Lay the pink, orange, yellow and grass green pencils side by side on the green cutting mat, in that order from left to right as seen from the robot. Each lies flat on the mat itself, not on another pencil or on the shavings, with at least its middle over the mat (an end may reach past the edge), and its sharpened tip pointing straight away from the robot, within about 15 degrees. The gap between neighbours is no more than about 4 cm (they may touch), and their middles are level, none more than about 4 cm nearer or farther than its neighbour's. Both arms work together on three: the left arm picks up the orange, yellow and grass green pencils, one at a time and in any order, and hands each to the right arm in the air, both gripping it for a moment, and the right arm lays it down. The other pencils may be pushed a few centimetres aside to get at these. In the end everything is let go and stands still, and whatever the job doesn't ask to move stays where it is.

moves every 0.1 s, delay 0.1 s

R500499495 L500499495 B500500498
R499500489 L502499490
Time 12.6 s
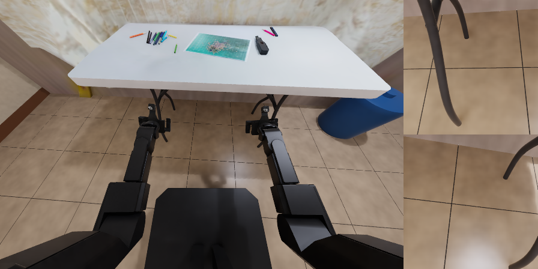C560 R574632346511556582599484498099e579606227 L440630349493555583599513500099e433606229

R498500467 L502500468
R498499449 L501502447
R499499433 L500503430
R502495430 L500498427
R503486435501500501500 L498490432500500499500
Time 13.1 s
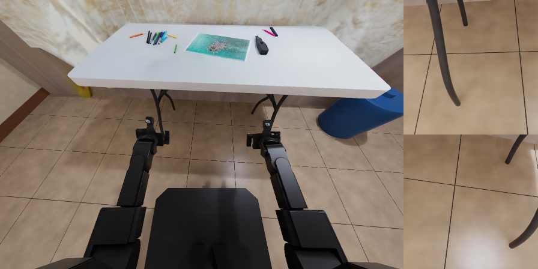C560 R572635322510558581599484499099e580604209 L441632325493556583599513500099e432604211

R504480440500500502500 L497486436
R510459463497500505500 L488467457496500496500
R513443480494501509500 L483453474492500493500
R517431501499500507500 L477439496496500496500
R514435506500500506500 L482441503496500495500
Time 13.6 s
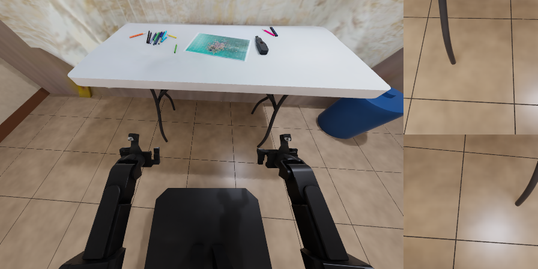C560 R577618303501569572600498500099e585598192 L434619303499569572600502500099e426599192

R509459506 L490459508499500497500
R504475505503500501500 L494472510504501500500
R500492500 L500490504
R501495500 L500495502
R501495500 L501495502
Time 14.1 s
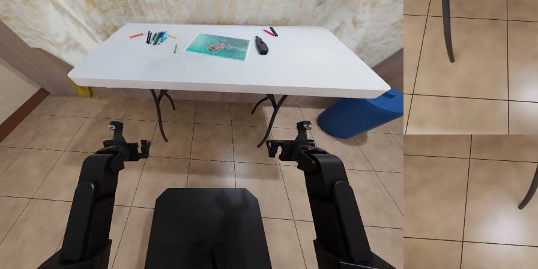C560 R578611304500569572600500500099e589598194 L432611305500569572600500500099e422598195

R501495500 L501495502
R501495500 L501495502
R501496500 L501495502
R500497500 L500496502
R500498500 L500497502
L500498501
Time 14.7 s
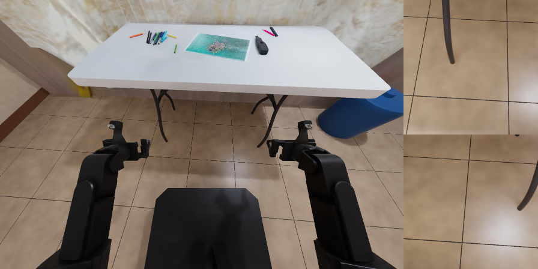C560 R578610305500568573600500500099e589598194 L432610305500568573600500500099e422598195

hold
R500492500e500493500 L500492500e501493500
R500485500e499486500 L500485500e501486500
R500479500e499479500 L500479500e501479500
R499473500e499473500 L501473500e501474500
R499469500e499469500 L501469500e501469500
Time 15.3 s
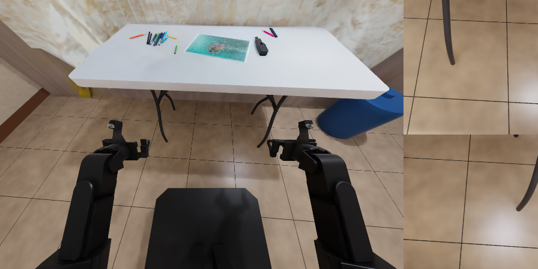C560 R579610304500568573600500500099e589598195 L432610305500568573600500499099e421598195

R499465500e499465500 L501465500e501465500
R499462501e499461500 L501462501e501462500
R500460502e499458500 L500461501e502458499
R499459502e497454499 L500461501e503454498
R499459502e495450497 L500461500e505450496
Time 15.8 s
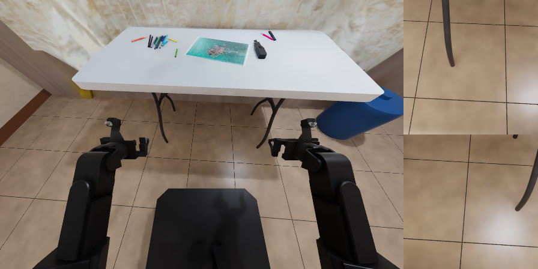C560 R579606304500569572600500500099e590598195 L432606305501569573600500499099e420598197

R498459502e494446496 L500460501e506446495
R499460502e492443494 L501461501e508442493
R498460502e490439493 L501461501e510438492
R498460502e488435491 L502461500e512435489
R498466502e487438490 L501468500e513438488
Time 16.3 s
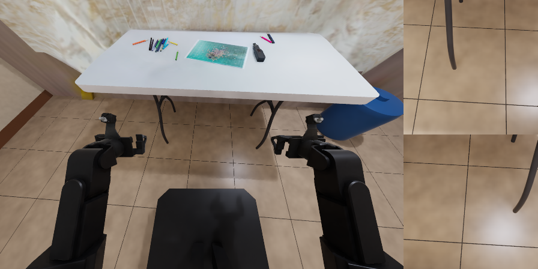C560 R579601304500569572600500499099e592597197 L432601305500569573600500500099e418598198

R498474502e486441487 L501475501e515441486
R498474501e485437487 L501474499e515437485
R498477500e485440487 L501478498e515440485
R498473500e485436487 L501474499e515436485
R499476500e485439486 L501477499e515439485
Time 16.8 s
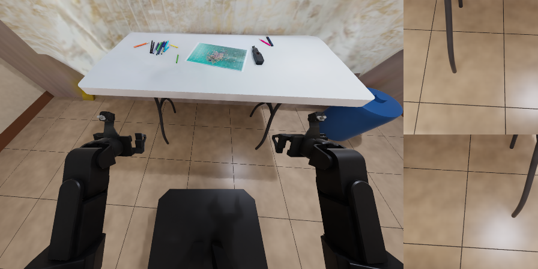C560 R579600304501568573600500500099e593597198 L432600306500568573600500499099e418598199

R499472500e485435486 L501473499e515435485
R499475500e485438486 L501476499e515438485
R498478501e485441486 L501478500e515441485
R498474501e484438486 L501475499e516437485
R498477500e485441487 L501478498e516440485
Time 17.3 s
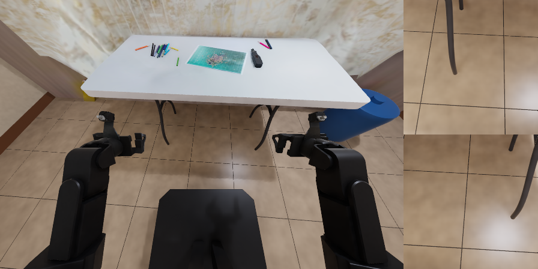C560 R579600304501568573600500499099e593597198 L432600306500568574600500499099e418597199

R499473500e485436486 L501474499e516436485
R499476500e484439487 L501478498e516439485
R498472500e484436486 L501473499e516435485
R498475500e484439487 L501476499e516438485
R498478501e484442487 L501479499e516441485
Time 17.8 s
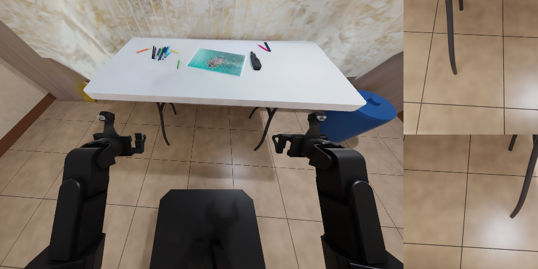C560 R579600304501569573600500499099e593597198 L432600306500568573600500499099e418597199

R498474501e484438487 L501475499e516437485
R499477500e485440487 L501478498e516440485
R498473500e485436487 L501475499e516436485
R498476500e485440487 L501478499e516439485
R498472500e484436486 L501473499e516435485
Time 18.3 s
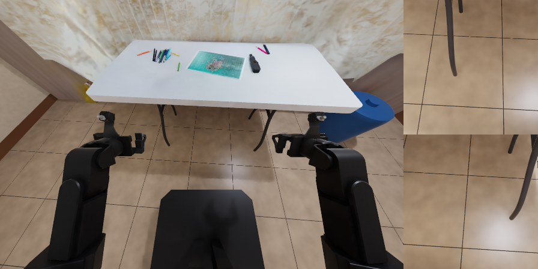C560 R579600304501568573600500499099e593597198 L432600306500568573600500499099e418597199

R499475500e484439486 L500476499e516438485
R498478501e484442486 L501479499e516441485
R498474501e484438486 L501475499e516437485
R499477500e485440487 L501478498e515440485
R498473500e485436487 L501475498e516436485
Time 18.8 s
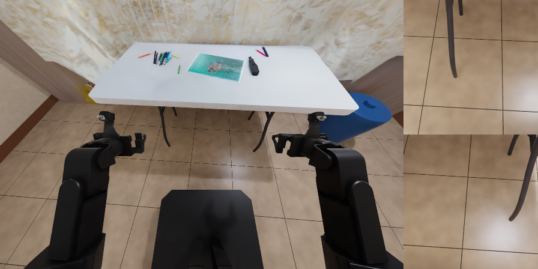C560 R579600304500568573600500500099e593597198 L432600306500568574600500499099e418597199

R498476500e485440487 L501478498e516439485
R498472500e484436486 L501473499e516435485
R499475500e484439486 L501476499e516438485
R498478501e484441486 L501479499e516441485
R498474501e484438487 L501475499e516437485
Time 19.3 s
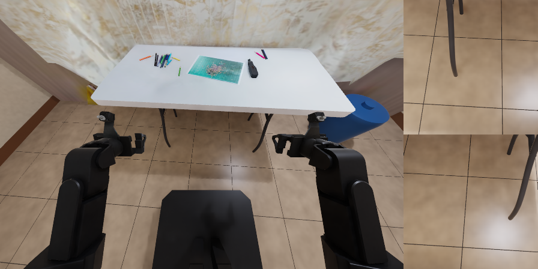C560 R579600305500568574600500500099e593597198 L432600306500567574600500499099e418597199

R498477500e485440487 L501479498e515440485
R498473500e485436486 L501475498e516436485
R499476500e485439486 L501478498e516439485
R499472500e484435486 L501473499e516435485
R499475500e484439486 L501476499e516438485
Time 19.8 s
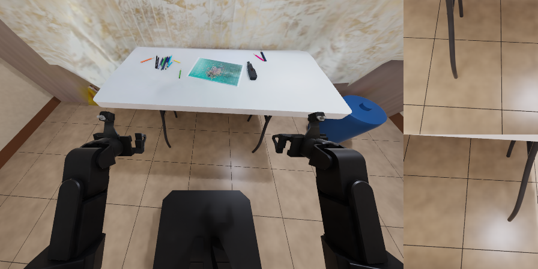C560 R579600304501568573600500499099e593597198 L432600306500568573600500499099e418597199

R498478501e484442486 L501479500e516441485
R498474501e484438487 L501475500e516437485
R499477500e485440487 L500478498e515440485
R498473500e485436487 L501474499e516436485
R498476500e484440487 L501478498e516439485
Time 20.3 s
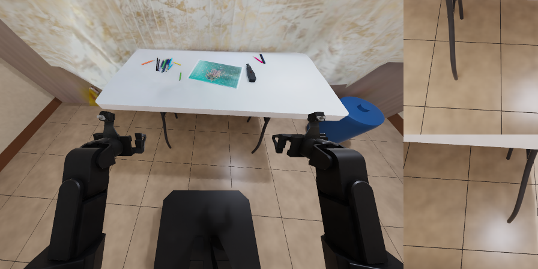C560 R579600304501568573600500500099e593597198 L432600306500568573600500499099e418597199

R498472500e484436486 L501473499e516435485
R498475500e484439486 L500476499e516438485
R498478501e484442486 L501479499e516441485
R498474501e484438487 L501475499e516437485
R499477500e485440487 L501479498e515440485
